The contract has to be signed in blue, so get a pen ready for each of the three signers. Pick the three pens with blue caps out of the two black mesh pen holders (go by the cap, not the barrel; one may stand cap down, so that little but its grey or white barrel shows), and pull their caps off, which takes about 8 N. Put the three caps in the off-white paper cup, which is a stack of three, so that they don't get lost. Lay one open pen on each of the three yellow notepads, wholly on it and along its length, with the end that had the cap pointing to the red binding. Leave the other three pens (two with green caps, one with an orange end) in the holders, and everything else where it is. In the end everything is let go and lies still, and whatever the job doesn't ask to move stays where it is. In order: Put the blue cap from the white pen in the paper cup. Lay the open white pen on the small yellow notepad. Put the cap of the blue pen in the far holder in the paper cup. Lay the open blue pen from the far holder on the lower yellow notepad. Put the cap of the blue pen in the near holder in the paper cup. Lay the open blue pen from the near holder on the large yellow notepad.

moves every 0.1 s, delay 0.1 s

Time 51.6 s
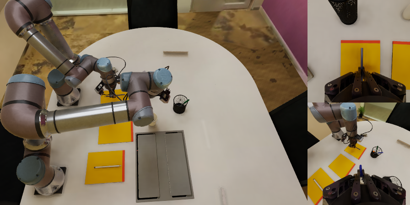C556 R490714405472590533576500565009 L434774448500600500514500401007

hold
L501510500
L501527500
L501535500
L500531500
L500522500
L500513500
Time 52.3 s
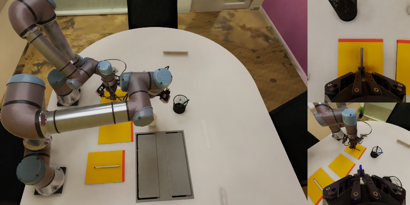C556 R490714405472590533576500565009 L434780448500600500514500401007

L500507500
L500503500
hold
hold
hold
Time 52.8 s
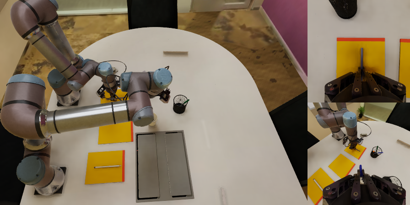C556 R490714405472590533576500565009 L434783448500600500514500401007

hold
R502507500499498498492
R507524500496493494492
R514548499492487489492
R521573498488479483492
R526592497484474479492
R527601497481471476492
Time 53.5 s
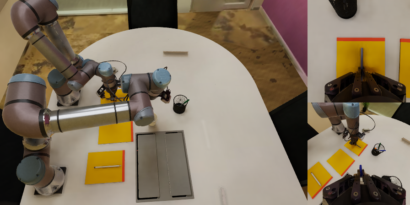C556 R492721405475593528571498570009 L434783448500600500514500401007

R526599497480471476492
R522587497482473478492
R516566498486479483492
R510543499490486488492
R506526499494492493492
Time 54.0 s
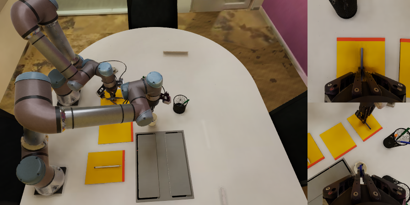C556 R500751404495600504546499589009 L434783448500600500514500401007

R503514500497496497492
R502508500
R501504500
R500503500
hold
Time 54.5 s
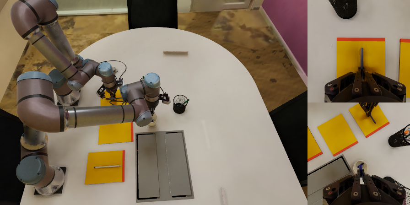C556 R501755404500600500542500591009 L434783448500600500514500401007

hold
hold
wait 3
R501512500
R501536500
R501549501
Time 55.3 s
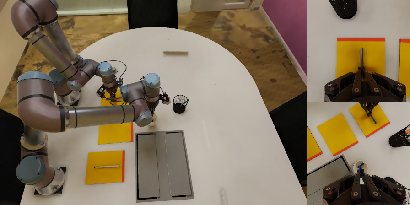C556 R501757404499600500541500591009 L434783448500600500514500401007

R501543500
R500531500
R500518500
R500509500
R500504500
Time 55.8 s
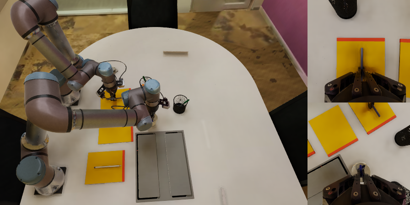C556 R501767404499600500541500591009 L434783448500600500514500401007

hold
hold
hold
hold
hold
R500499500500500500518 L500500500500500500521
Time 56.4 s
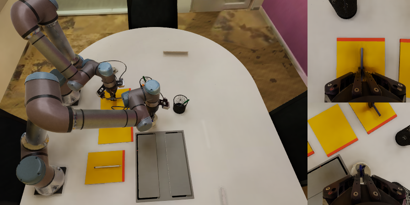C556 R501768404499600500542500591009 L434783448500600500514500401007

R500499500500500500518 L500500500500500500521
R500499500500500500518 L500500500500500500521
R500499500500500500518 L500500500500500500521
R500494500500500499507 L500494500500500500510
R500488500 L500488500
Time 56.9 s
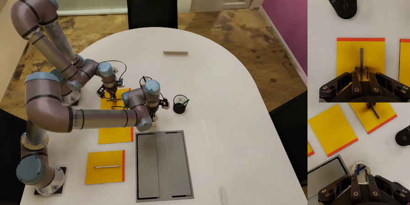C556 R501768404499600500542500591027 L434783448500600500514500401028

R501483500 L500482500
R501478500 L501478500
R501476500 L500476500
R501476500 L500475500
R500475500 L500475500
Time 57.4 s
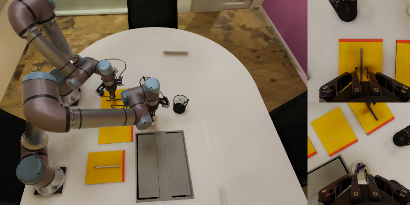C556 R501764404500600500542500591026 L434778448500600500514500401028

R500478501 L501478500
R500483501 L501483500
R501489501 L501489500
R501493500 L501493500
R501496500 L500496500
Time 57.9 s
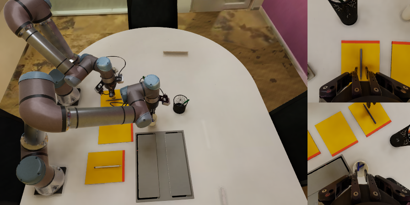C556 R501759404500600500542500591026 L434772448500600500514500401028

R501497500 L500498500
R501498500
hold
hold
hold
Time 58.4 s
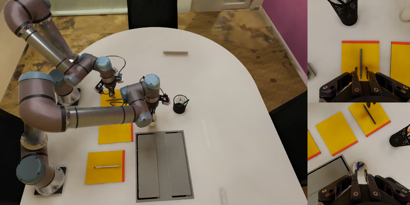C556 R502758404500600500542500591026 L434772448500600500514500401028

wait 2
L502496499499502499500
L507486496497506497500
L514469493495512493500
L521450490493519489500
L526430488492526484500
L527413488492532480500
L525400490492535476500
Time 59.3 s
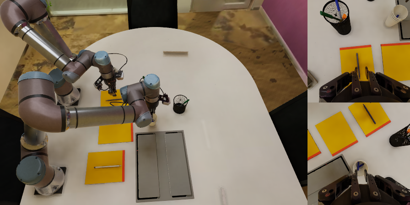C556 R502758404500600500542500591026 L439761445508600494499494400028

L520392493494537474500
L513391497496536473500
L506397500498533474500
L501411502499528477500
L498433503500521482500
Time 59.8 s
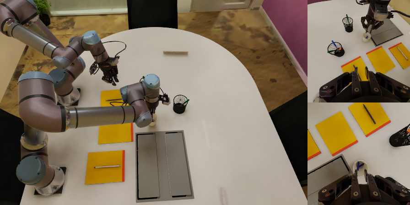C556 R502758404500600500542500591026 L445730443529594482461494408028

L497456502500513488500
L498475502500508493500
L498487501500504497500
L499494501
L499497500
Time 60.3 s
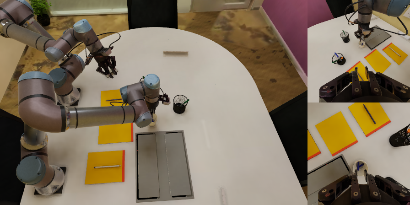C556 R502758404500600500542500591026 L444716444538590477448500415028

hold
hold
hold
R502498508500498500500
R509493531499491498500
R516486566499482494500
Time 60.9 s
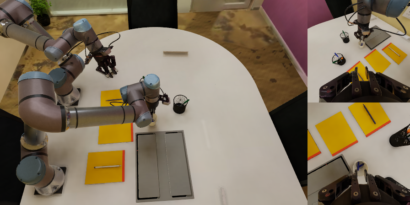C556 R502757404500600500541500591026 L444716444538590477448500415028

R520479604498472491500
R517474637498465488500
R512479616498471490500
R502478629498468488500
R491478631498468488500
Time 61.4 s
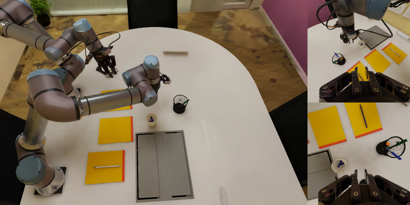C556 R506752433509600500516499599026 L444716444538590477448500415028

R490483603499475491500
R484484599499476491500
R484488577499481493500
R487492555499487495500
R491495535500492497500
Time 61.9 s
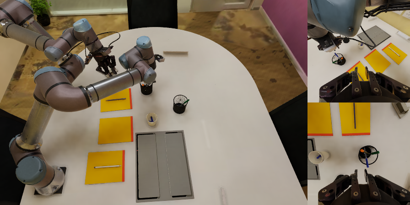C556 R503747464518598502489500599026 L444716444538590477448500415028

R495497519500496498500
R498499509
R499499504
R500500502
hold
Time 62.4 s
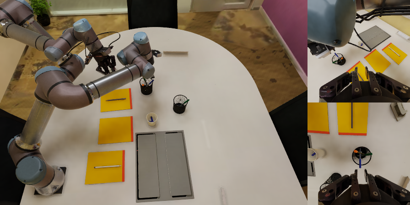C556 R501746471520598503484500599026 L444716444538590477448500415028

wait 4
R500514499
R500539498500501501500
R499552497
R499547497
R500534497
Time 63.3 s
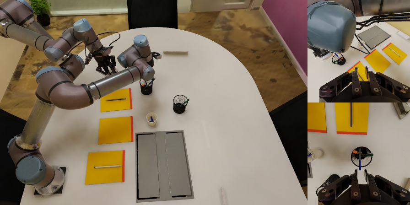C556 R501752471521598503484500599026 L444716444538590477448500415028

R500520497
R500510498
R500505498
R500503499
R500502499
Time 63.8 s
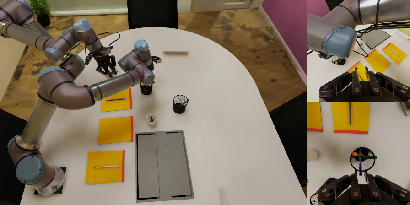C556 R501758471520598503484500599026 L444716444538590477448500415028

hold
hold
hold
hold
R500499500500501499475
R500499500500501499475
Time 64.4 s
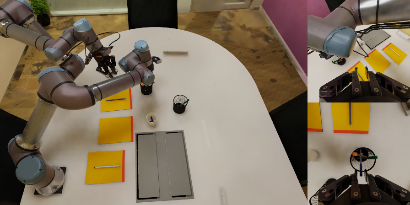C556 R501759471520598503485500599026 L444716444538590477448500415028

R500499500500501499475
hold
R500498501500500500489
R499498501500500500492
R499498501500500500492
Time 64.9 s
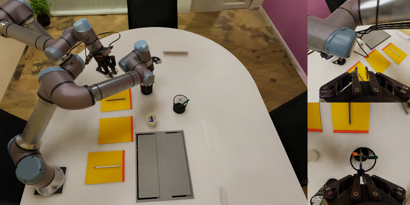C556 R501759470521598503486500599009 L444716444538590477448500415028

R500499501500500500492
hold
hold
R504494500
R506490500
R509485501
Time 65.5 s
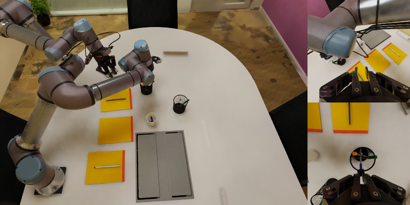C556 R501758471521598503486500599009 L444716444538590477448500415028

R511483500
R513482500
R513483500
R511487500
R511487500
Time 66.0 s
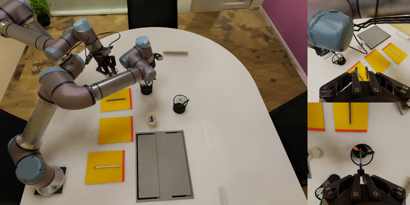C556 R504752471521598503486500599009 L444716444538590477448500415028

R511486500
R512485500
R513484500
R513483500
R513483500
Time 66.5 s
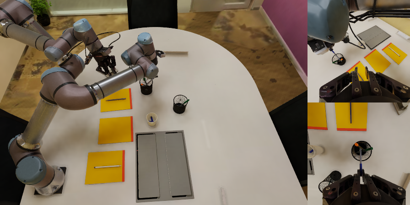C556 R507747472521598503486500599009 L444716444538590477448500415028

R511487500
R511487500
R511486500
R512485500
R513484500
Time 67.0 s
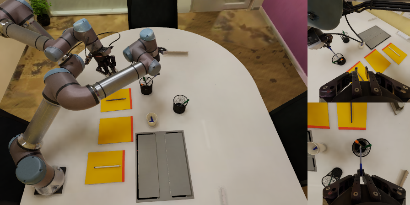C556 R510741472521598503486500599009 L444716444538590477448500415028

R513483500
R513483500
R511487500
R511487500
R512486500
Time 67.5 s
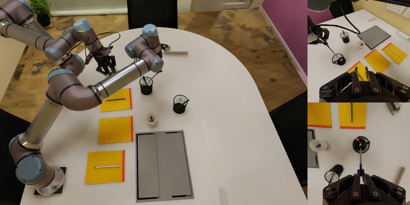C556 R514735473521598503486500599009 L444716444538590477448500415028

R512485500
R513484501
R513483501
R514483501
R511487500
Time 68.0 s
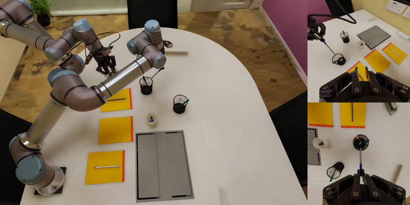C556 R517729473521598503486500599009 L444716444538590477448500415028

R509492499
R506497499
R504501499
R502503499
R502504499
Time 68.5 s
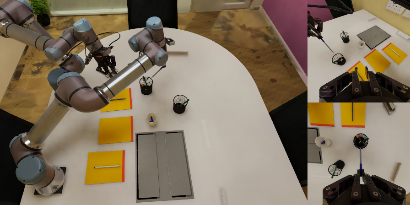C556 R519726474521598503486500599009 L444716444538590477448500415028

R501504499
R501503499
R501502499
hold
hold
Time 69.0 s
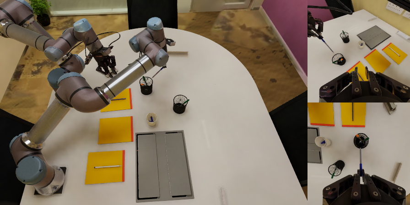C556 R520727473521598503486500599009 L444716444538590477448500415028

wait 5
R497498499500500501492
R492497493501502504492
R483495484503506508492
R472492473504511513492
R459488462506516518492
R445487453506521522492
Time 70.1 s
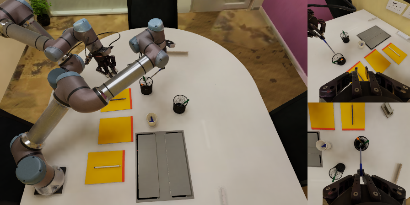C556 R516726470515599504490498599009 L444716444538590477448500415028

R431486445507525526492
R419485439507528528492
R409485437507530530492
R402485437506531530492
R400486440505530530492
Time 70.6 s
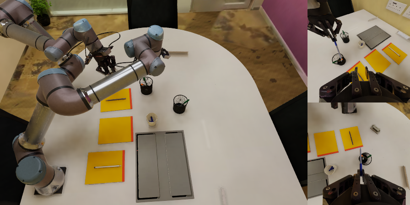C556 R496723453489599510517492598009 L444716444538590477448500415028

R403488445505529528492
R411490452504526526492
R424493461503522521492
R443495472502516516492
R462496482501511510492
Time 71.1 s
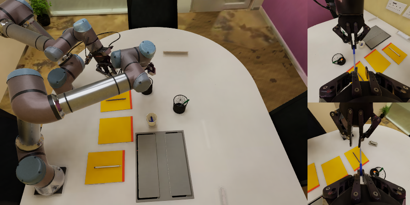C556 R469720437466592520546497589009 L444716444538590477448500415028

R478497490500506506492
R488498495500503503492
R494498498
R497499499
hold
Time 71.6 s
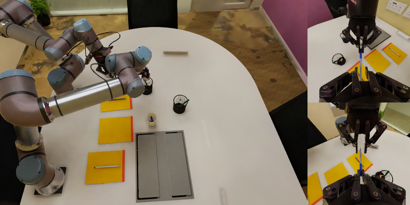C556 R462719434462589523552500586009 L444716444538590477448500415028

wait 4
L504509497
L511525493
L513535491
L512531492
L508523494
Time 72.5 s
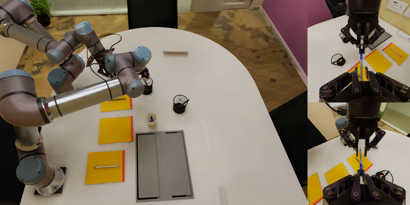C556 R461719434462589523552500585009 L446720443538589477448500415028

L504513496
L502507498
L500504499
L500503500
hold
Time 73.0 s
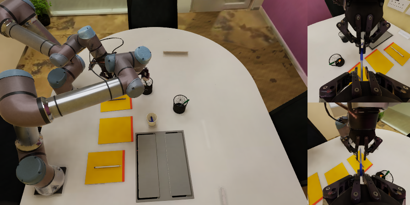C556 R461719434462589523552500585009 L448724442538589477448500415028

hold
hold
hold
hold
L500499500500500500473
L500499500500500499473
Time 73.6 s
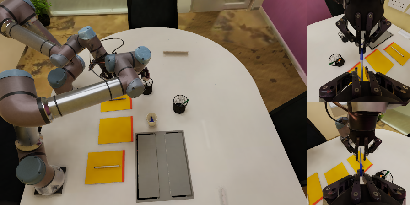C556 R461719434462589523552500585009 L448725442538590477448500415028

L500499500500500499473
hold
L500499500500500500487
L500499500500500500493
L500499499500500500493
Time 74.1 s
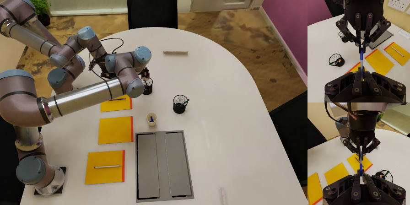C556 R461719434462589523552500585009 L448725442538589477448500415007

L500500499500500500493
R502499498 L498500501
R505499497 L496501502
R506498496 L494501504
R508498495 L493502505
R508498495 L492503505
R507498495 L493503505
R507499496 L493503504
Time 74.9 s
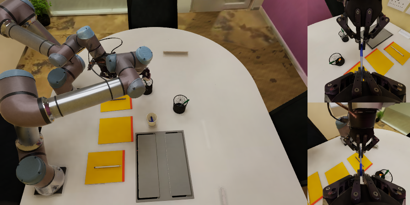C556 R463718433462589523552500585009 L446725443538589477448500415007

R506499496 L494503504
R506499496 L495502504
R505499497 L495502503
R505499497 L496502503
R504499497 L496502503
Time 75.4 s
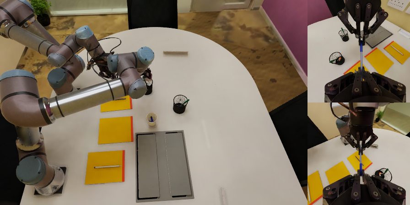C556 R465718432462589523552500585009 L444725444538589477448500415007

R504499497 L496502503
R504499497 L496502503
R504499497 L496502503
R504500498 L496502503
R504500498 L496502503
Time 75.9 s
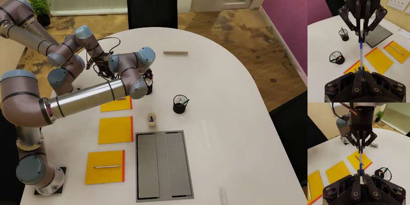C556 R466717431462589523552500585009 L443725444538589477448500415007

R503500498 L496502503
R503499498 L496503503
R503499498 L496503503
R503499498 L497503502
R502499499 L498502502
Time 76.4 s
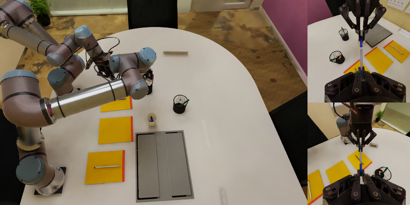C556 R467717430462589523552500585009 L442725445538589477448500415007

L499502502
L499502501
L499502501
L499502501
hold
hold
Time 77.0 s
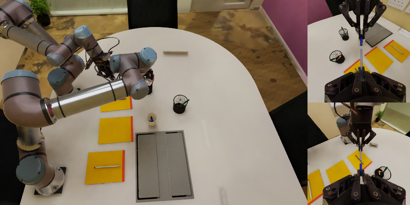C556 R467717430462589523552500585009 L442726445538589477448500415007

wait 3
R504505497500500499492
R516519491498500495492
R533540480495499490492
R551561467491499485492
R566578455488499480492
R575587445485500477492
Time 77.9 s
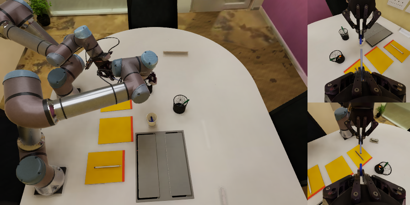C556 R472723427466592521552499586009 L442726445538589477448500415007

R577588438484500475492
R572582437484501476492
R561569442485501478492
R546552453488501483492
R529533468492501489492
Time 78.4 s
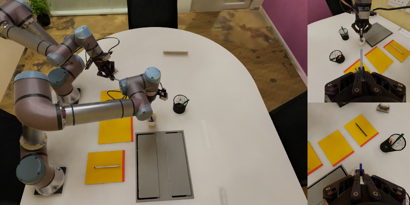C556 R496750410492600505551500586009 L442726445538589477448500415007

R517519481495501494492
R509510490498501497492
R504505495
R502503497
R501502498
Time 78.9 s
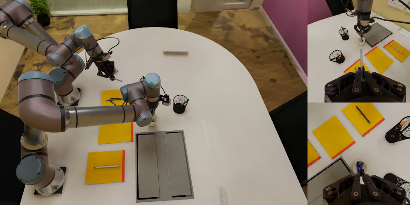C556 R502756404500600500552500585009 L442726445538589477448500415007

R500501498
hold
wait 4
R501511501
R501534501
R501546501
